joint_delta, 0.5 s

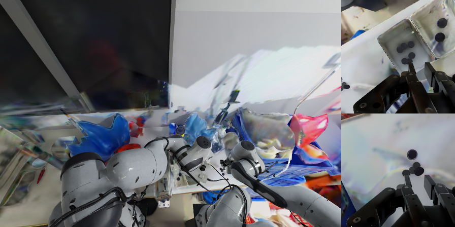R joints 43 -56 -87 -161 -76 121 27, 294 -407 71, 0 0 -100, 13 99 1, 27. L joints -64 -10 6 -143 1 134 -39, 239 -132 194, 0 0 -100, 37 93 0, 22. Camera -52 35 1065, 65 -3 -76, 0 -100 3

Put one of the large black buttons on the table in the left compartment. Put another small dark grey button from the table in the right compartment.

R507518399475399552525501 L503464497538498425465501
